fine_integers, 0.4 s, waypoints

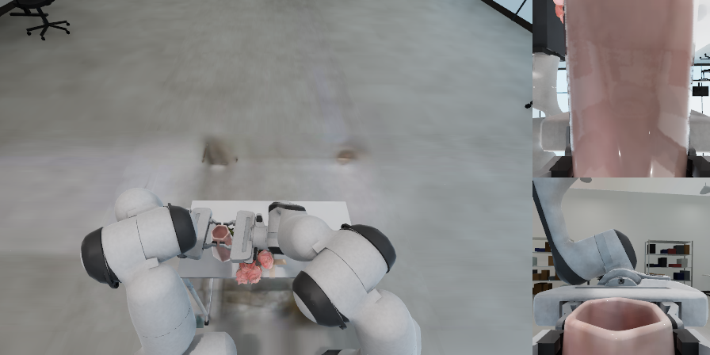R 409 204 236, 8 100 0, 100 -8 1, 66. L 412 236 234, -8 -100 -1, 100 -8 1, 66. Camera -62 66 1134, 64 -2 -77, 0 -100 2
40882,20388,23598,-12600,-11832,-12726,6559,41158,23555,23388,12797,11678,-12617,6564

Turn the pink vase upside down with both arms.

40049,20188,27449,-12673,-11744,-12688,5607,40609,23250,27306,12673,11716,-12694,5688
